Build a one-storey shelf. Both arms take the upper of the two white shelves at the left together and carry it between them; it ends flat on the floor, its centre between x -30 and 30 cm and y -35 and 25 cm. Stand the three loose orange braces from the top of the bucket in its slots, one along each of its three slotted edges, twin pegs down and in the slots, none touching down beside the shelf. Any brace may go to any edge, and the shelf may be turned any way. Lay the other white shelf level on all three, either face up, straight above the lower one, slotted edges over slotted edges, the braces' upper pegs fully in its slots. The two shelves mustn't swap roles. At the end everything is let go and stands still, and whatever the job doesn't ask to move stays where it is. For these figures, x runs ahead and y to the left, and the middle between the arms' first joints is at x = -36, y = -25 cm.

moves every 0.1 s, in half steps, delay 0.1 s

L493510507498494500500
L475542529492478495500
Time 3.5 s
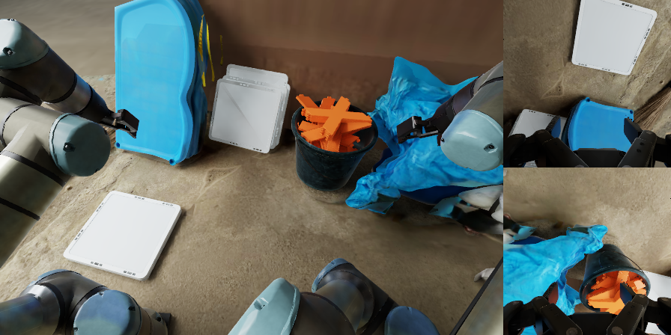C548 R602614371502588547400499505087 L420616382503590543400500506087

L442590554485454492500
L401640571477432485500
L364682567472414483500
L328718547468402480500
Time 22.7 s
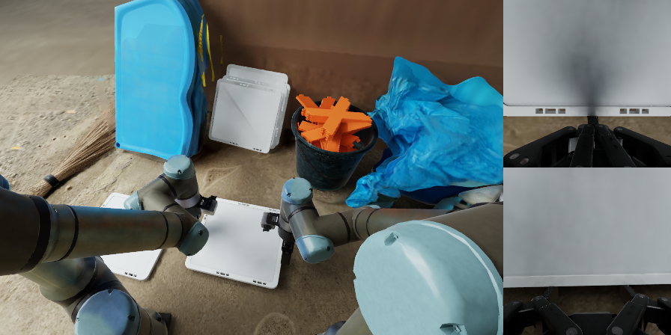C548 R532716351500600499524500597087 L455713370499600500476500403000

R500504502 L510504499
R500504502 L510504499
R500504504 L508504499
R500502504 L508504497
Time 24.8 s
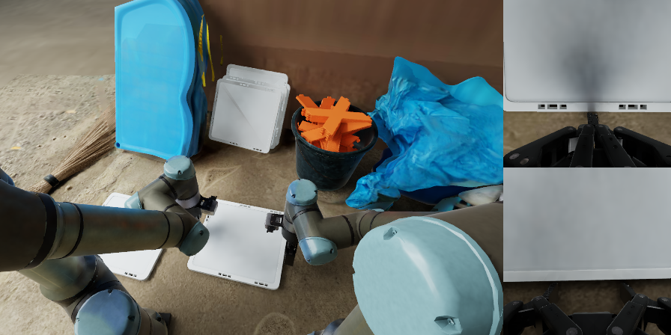C548 R535716351500600500524500597087 L455713370500600500476500403000

R500450500 L494472501
R500432502 L490462501
R502402504502500500472 L468446502
R502386504500500500472 L449436504
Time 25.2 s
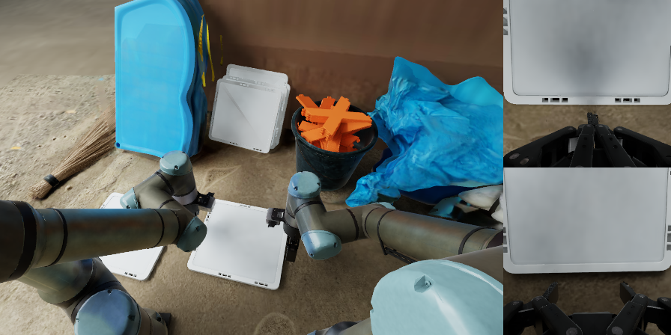C548 R535706350500600500524500597087 L453707370500600500476500403000

R505374511501498506473 L429430508
R507374513503498512490 L425430508
R514376522504498517500 L420430509
R519378528504498517500 L421430507
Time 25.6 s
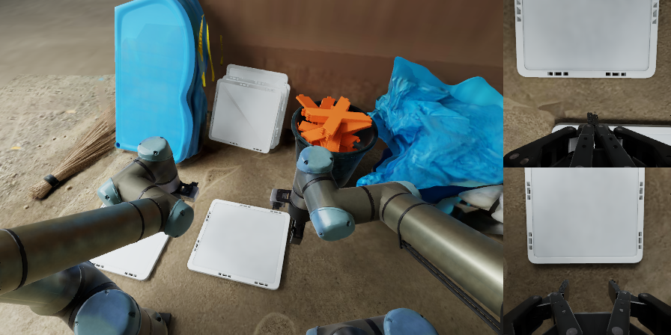C548 R536683352494600501523501597059 L440695371500600500476500403000

R529386544504498517500 L421430507
R535390550504498517500 L421430507
R541398563504498517500 L420430509
R545404567504498517500 L421432507
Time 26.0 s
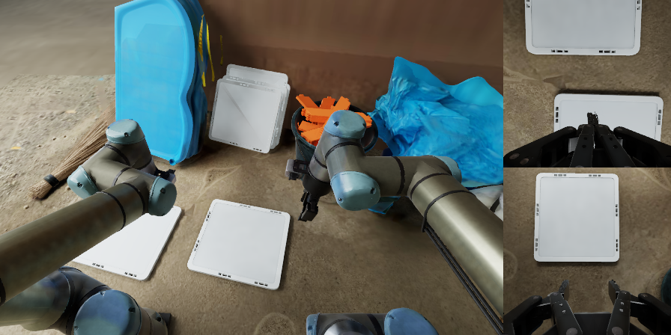C548 R541663361484599503521501598059 L426682373500600500476500403000

R550414576504498517500 L421430507
R554418578504498517500 L421430507
R555422581502496516500 L419430507
R557422581504496519500 L419430507
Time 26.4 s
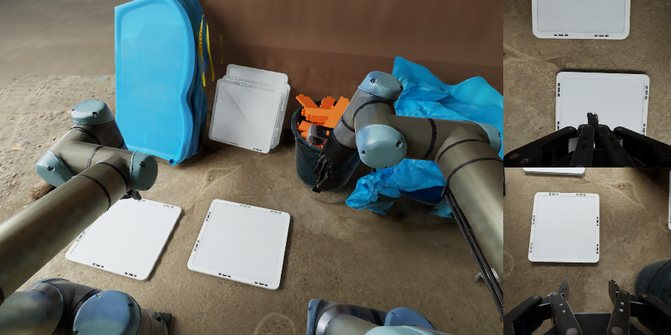C548 R551648374473596505520501598059 L412670374500600500476500403000

R557426583502498518500 L419430507
R559428585504498517500 L421432507
R559430587502498516500 L421432505500502500500
R559430585504498517500 L421432505
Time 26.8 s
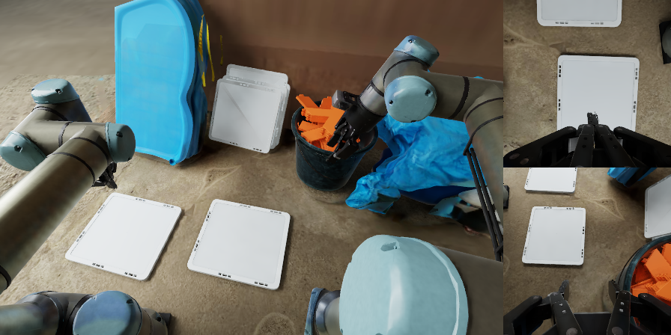C548 R561635390463593506518501598059 L397658375500600500476500403000

R559432585502498516500 L421432505
R559432585504498517500 L419432507
R561434587504496517500 L419430507
R561434587504498517500 L419430507
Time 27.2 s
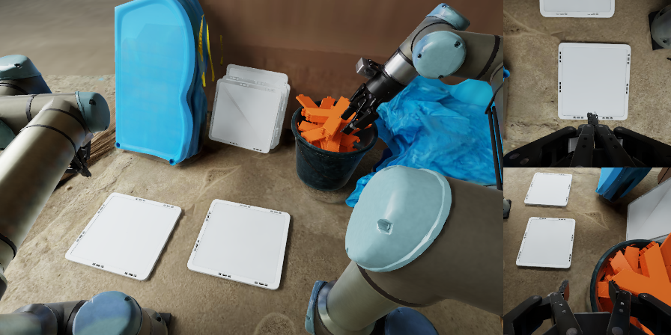C548 R571623405453588507516501599059 L383645377500600500475500403000

R561434587502498516500 L421432505
R561432587502498516500 L421432505
R561432587504498519500 L421432505500502500500
R561434587504498517500 L421432507
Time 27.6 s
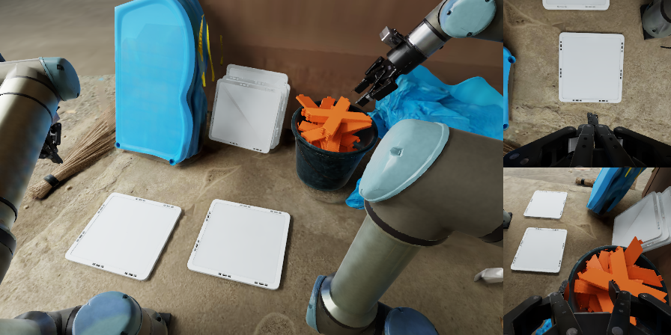C548 R582611421444583508514501599059 L369633378500600500475500403000

R561434587504498517500 L421432507
R561436587502496516500 L421432507
R540458555503498512500 L447456502
R519484524 L476482499
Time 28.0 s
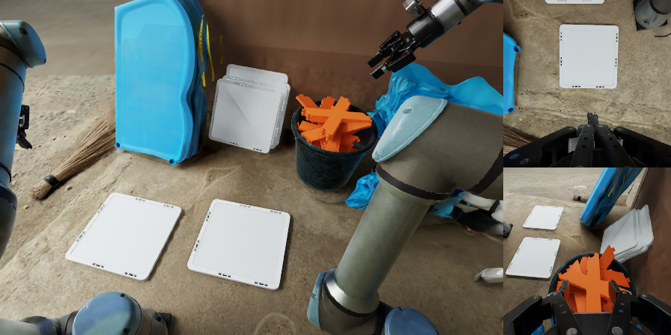C548 R592599436436577508513500599059 L355621379500600500474500403000

hold
hold
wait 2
R502508502
R501538510
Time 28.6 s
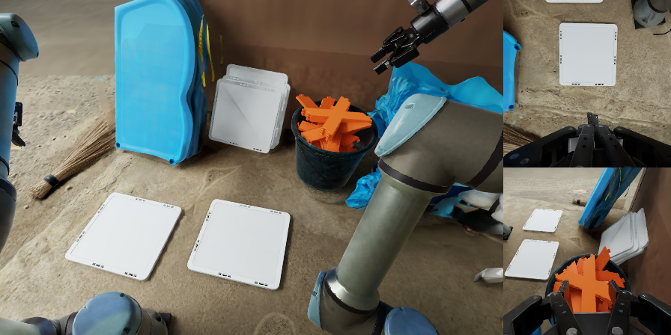C548 R592600436436576509513500599059 L355621379500600500474500403000

R500578516
R494616519498502500500
R488636515
R481646506
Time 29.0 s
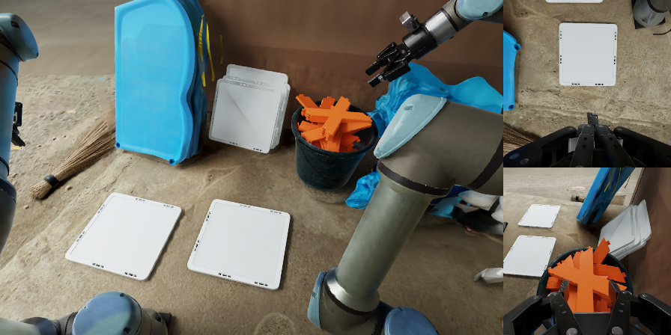C548 R592618439436576509514500599059 L355621379500600500474500403000

R478638496500502500500
R475616489
R481574490
R491534495
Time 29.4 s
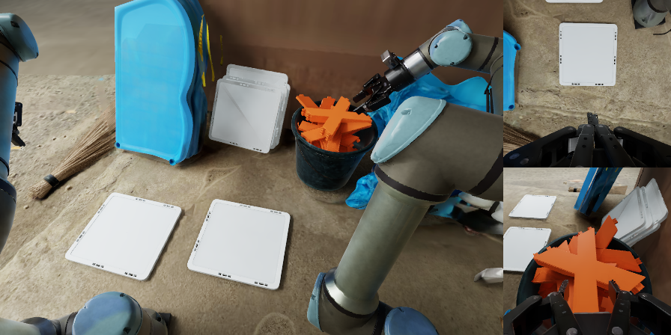C548 R588639438436576509515500599059 L355621379500600500474500403000

R496508498
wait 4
R498502500
R498506500
R500508500
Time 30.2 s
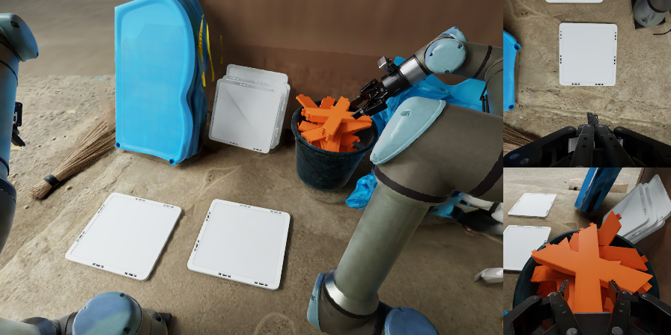C548 R588641437436576509515500599059 L355621379500600500474500403000

R500506500
R500506500
R500506500
R500506500
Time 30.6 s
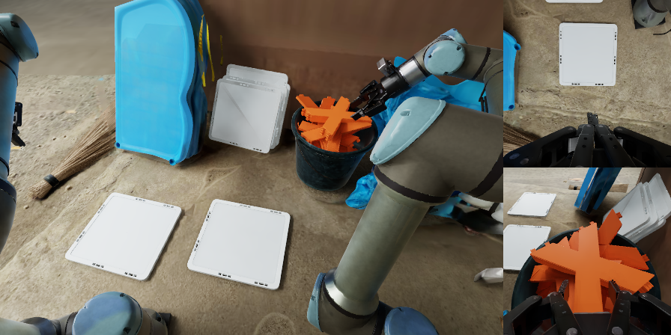C548 R588642437436576509515500599059 L355621379500600500474500403000

R500504500
R500506500
R500506500
R500508500
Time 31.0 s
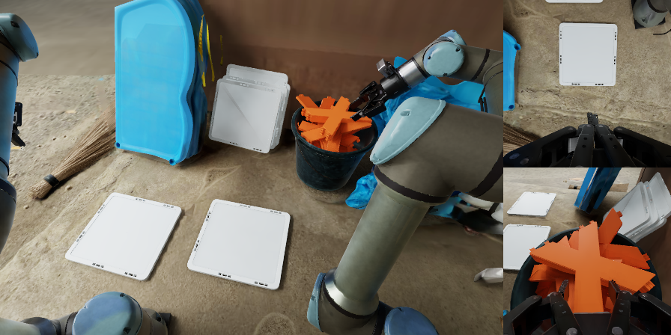C548 R588643437436576509515500599059 L355621379500600500474500403000

R500506500
R500506500
R500504500
R500506500
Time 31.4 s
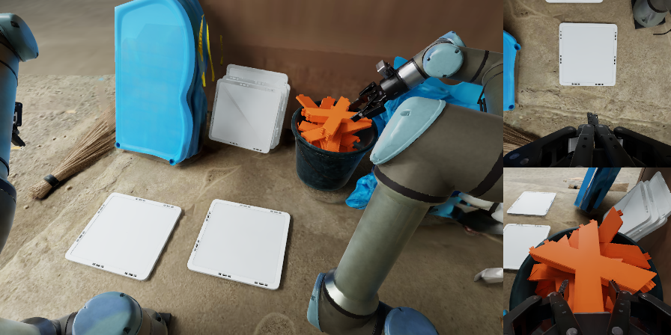C548 R588643437436576509515500599059 L355621379500600500474500403000

R500504500
R500504500
R500502500500500500466
R500502500500500500466
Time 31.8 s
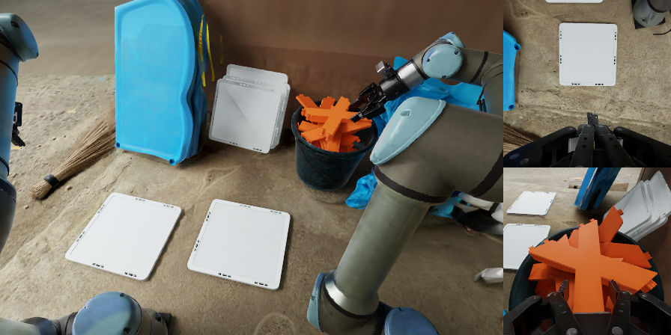C548 R588644437436576509515500599058 L355621379500600500474500403000

R500502502500500500468
R500500502500500500484
R500500500500500500485
R500502500500500500485
R500502500500500500485
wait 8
R500488500
R500476500
R498450498493512491490
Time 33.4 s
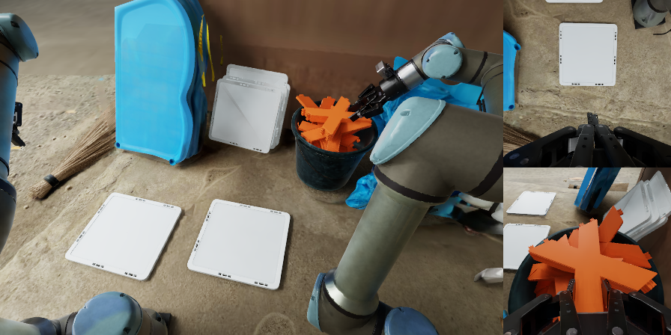C548 R588643437436576509515500599041 L355621379500600500474500403000

R497434494484522480490
R479412475479532473490
R464406460479530473490
R446408440479530473490
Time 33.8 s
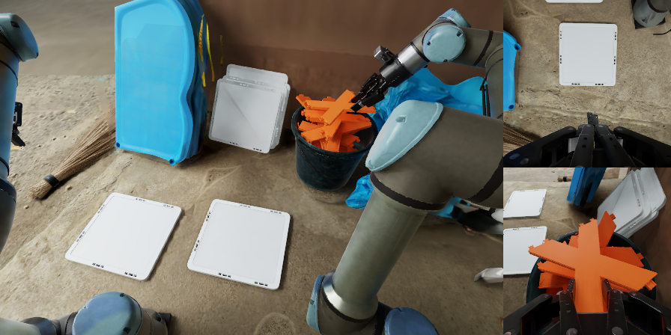C548 R585630434448585510531508595041 L355621379500600500474500403000

R441416433479530473490
R434422426479532473490
R432424424479532473490
R432428424479530473490
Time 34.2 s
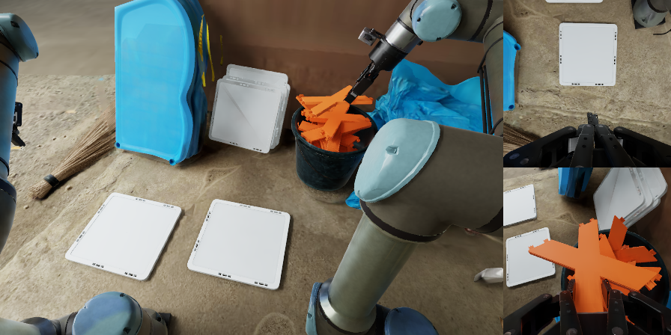C548 R574616421465593505550514585041 L355621379500600500474500403000

R434428424479530471490
R432428424479530473490
R432428422479532473490
R455454449488520483490
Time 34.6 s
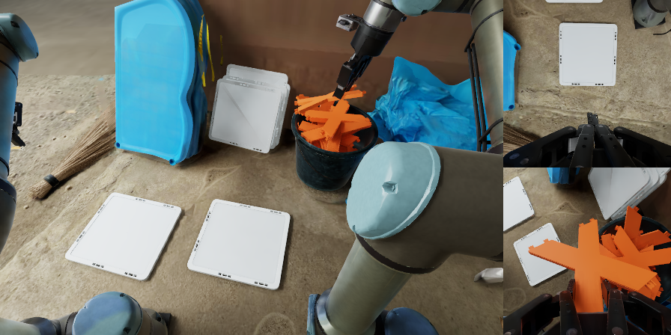C548 R562604408481598497568515572041 L355621379500600500474500403000

R480478478495508491490
hold
hold
hold
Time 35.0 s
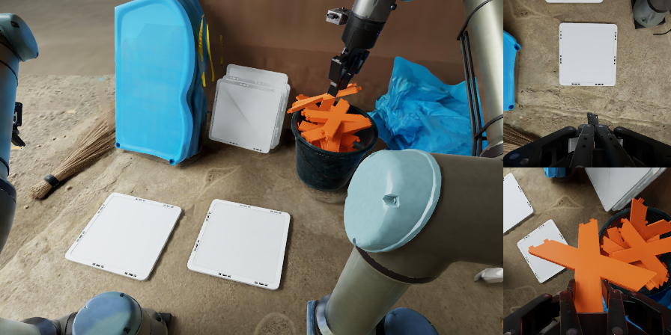C548 R559601405485599495571514569041 L355621379500600500474500403000

hold
R498500500
R488510497496504502490
R476524495492508501490
R461540492486514502490
R447552490482518500490
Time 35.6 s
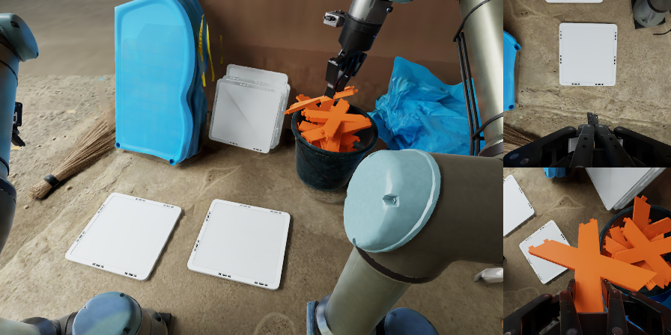C548 R556604404484598492574517565041 L355621379500600500474500403000

R435564485478522500490
R426574478474524499490
R419582471470526497490
R410588462466528494490
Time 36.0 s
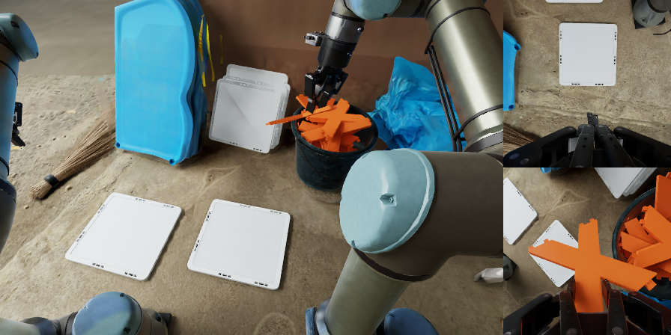C548 R543616401482596480582526551041 L355621379500600500474500403000

R405594451463530490490
R402598441461532486490
R401600433462534482490
R402600423460534475490
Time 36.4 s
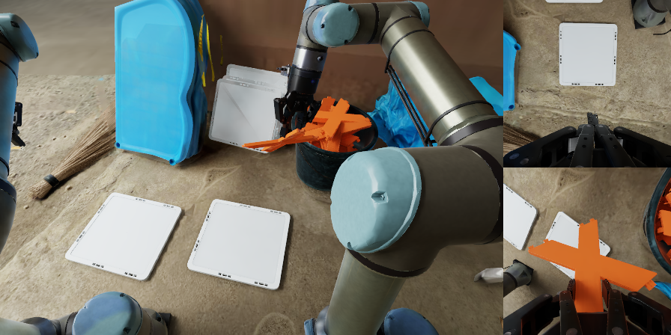C548 R526633391484591461592528527041 L355621379500600500474500403000

R405600415461534471490
R408596405461532467490
R413594398462530466490
R421590393464528462490
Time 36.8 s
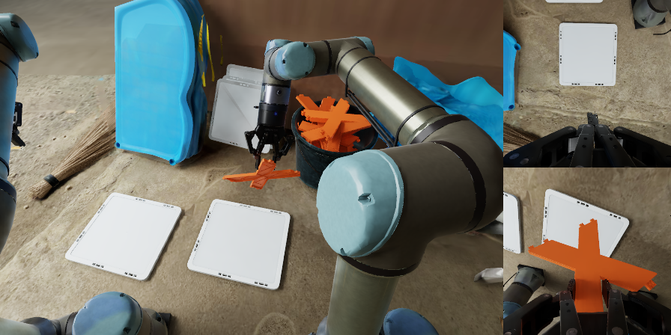C548 R509650375490582443599513502041 L355621379500600500474500403000

R430586389466526458490
R438578388469524456490
R446572389473522455490
R456566390475520455490
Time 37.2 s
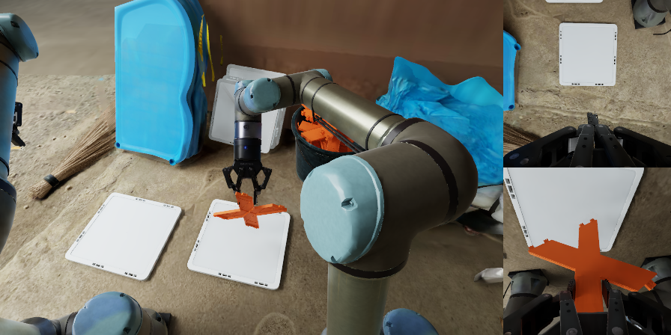C548 R497665355501570429598485486041 L355621379500600500474500403000

R465558395479516455490
R472550406482514460490
R477542415484512462490
R484536426487510468490
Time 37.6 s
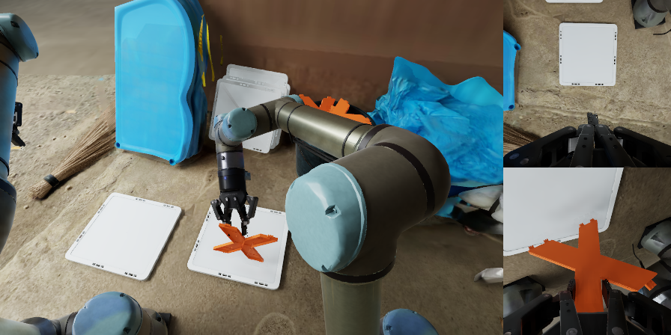C548 R492674338510560421589459481041 L355621379500600500474500403000

R489530440491506473490
R493522455494504481490
R495514473495502487490
R499506488499502494490
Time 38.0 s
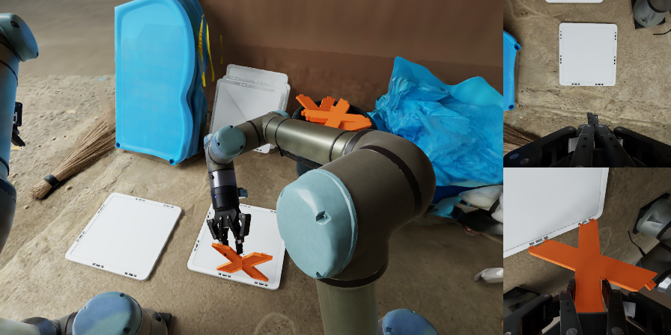C548 R490678329515554417582446480041 L355621379500600500474500403000

R500502496
hold
hold
hold
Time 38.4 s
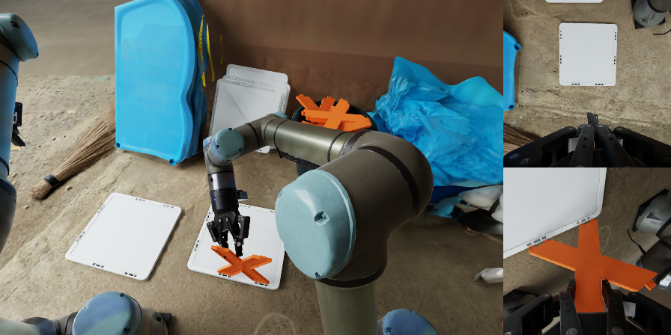C548 R490679329516554417581445480041 L355621379500600500474500403000

R500502498
R500504498
R498504500
R498504500
R498504500
R500506500
R500506500
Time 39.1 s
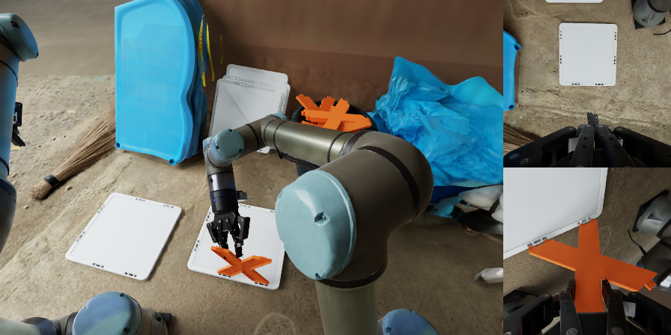C548 R490679329516554418581445480041 L355621379500600500474500403000

R500506500
R500508500
R500508500
R500506500
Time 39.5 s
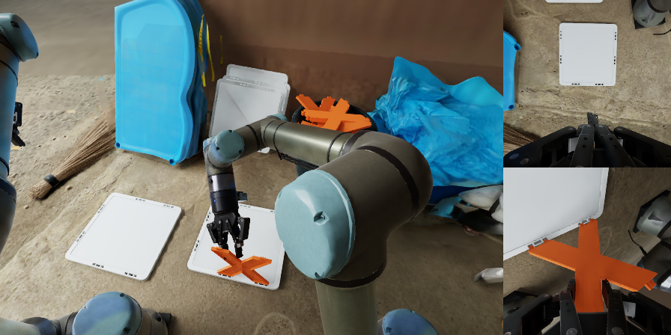C548 R490680329516554418581445480041 L355621379500600500474500403000

R500506500
R500506500
R500506500
R500506500
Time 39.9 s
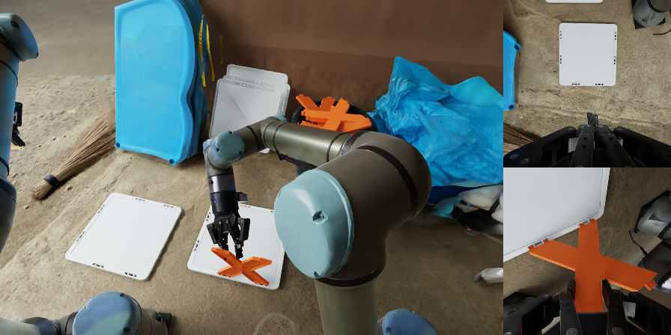C548 R490681329516554418581445480041 L355621379500600500474500403000

R500506500
R500504500
R500504500
R500506500
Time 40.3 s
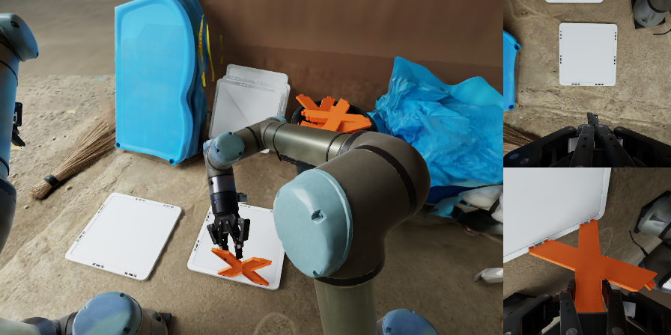C548 R490681329516554417581445480041 L355621379500600500474500403000

R498506500
R498504498
R498504498
R500504498
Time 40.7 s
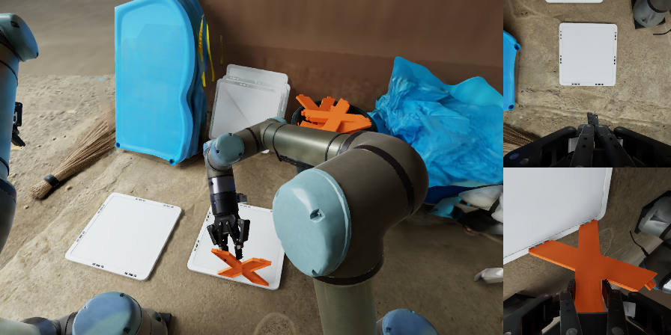C548 R490682328516554417581445480041 L355621379500600500474500403000

R500504498
R500504498
R498504500
hold
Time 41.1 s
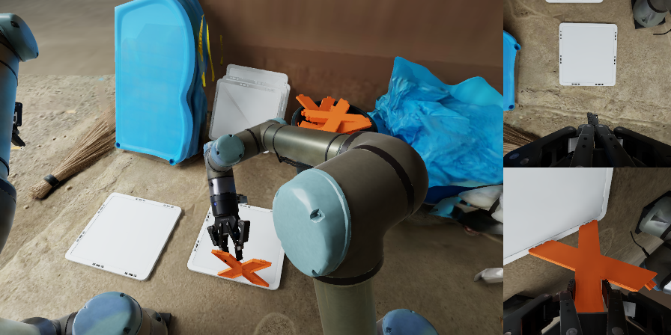C548 R490683328516554417581445480041 L355621379500600500474500403000

hold
R500500500
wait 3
R500500500500500500519
R500500500500500500519
R500500500500500500519
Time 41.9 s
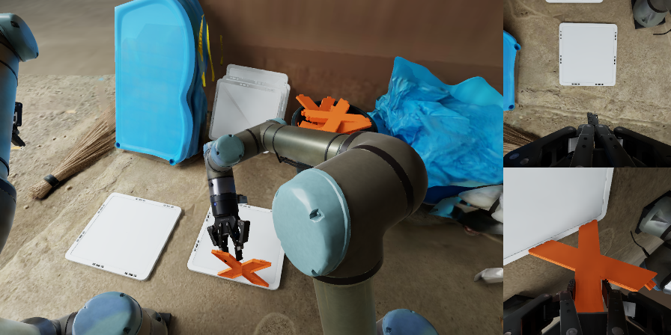C548 R490683328516554417581445480050 L355621379500600500474500403000

R500500500500500500510
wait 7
R499492510
R496486520
R500470540507488509500
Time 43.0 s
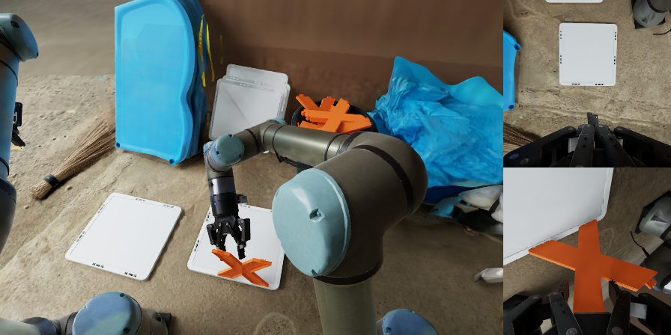C548 R490682329516554417581445480060 L355621379500600500474500403000

R502462553516478520500
R524442573521470527500
R539430581523470527500
R561424587523470527500
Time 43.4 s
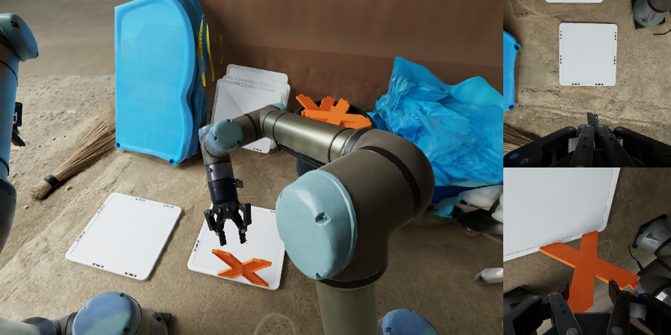C548 R493673341520565426590458488060 L355621379500600500474500403000

R565426582523468527500
R571428580523468527500
R574428579523468527500
R576428579523470527500
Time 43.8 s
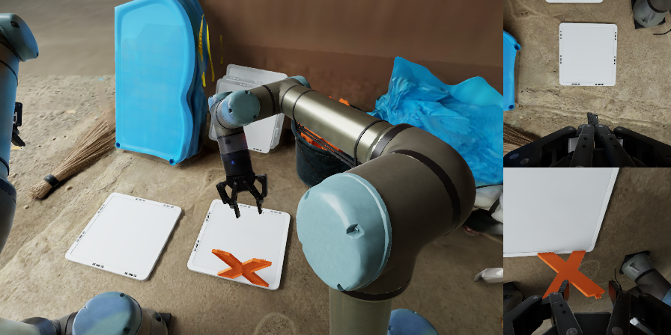C548 R505661355521577441597475502060 L355621379500600500474500403000

R576428579523470527500
R574428577521470527500
R576428577523468527500
R576428577523468527500
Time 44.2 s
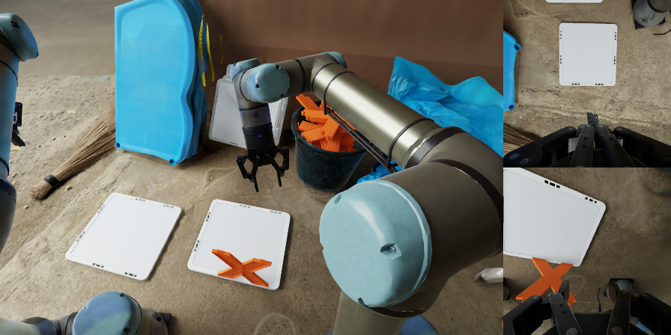C548 R518648369517588455598490518060 L355621379500600500474500403000

R578428577523470527500
R578428577521470527500
R578428575523470527500
R576428575523468527500
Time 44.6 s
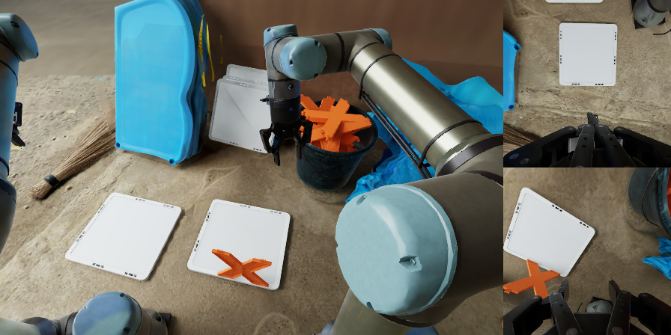C548 R532636383509595471593502536060 L355621379500600500474500403000

R574426575523470527500
R574426577521470527500
R576426575523470527500
R551452548514480518500
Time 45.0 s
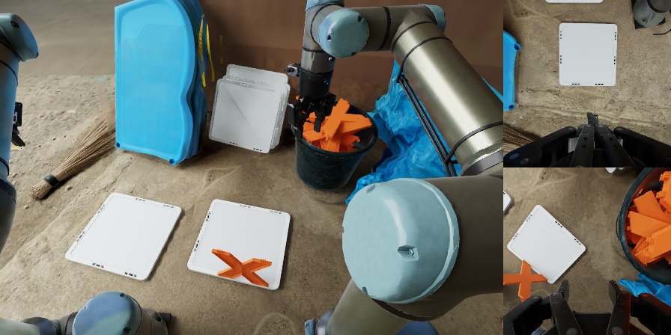C548 R546623396497599484583511554060 L355621379500600500474500403000

R522478521507492507500
hold
hold
hold
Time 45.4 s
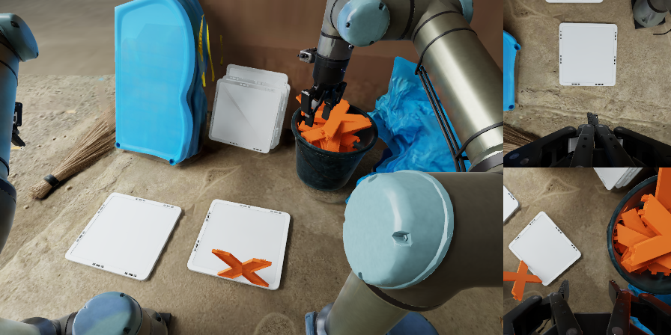C548 R548621399494599487581512557060 L355621379500600500474500403000

hold
R502500502500498502500
R505506509500494504500
R510512517501490510500
R515520528500484514500
R522526537502480520500
